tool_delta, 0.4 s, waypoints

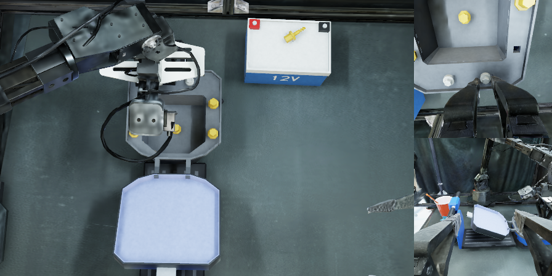R 188 575 -13, -100 -4 3, 3 -1 100, 69. L -83 783 250, -1 100 0, -100 -1 1, 13. Camera 883, -1 98 19, 100 1 0

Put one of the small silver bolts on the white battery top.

R500500500 L500499481500500500487
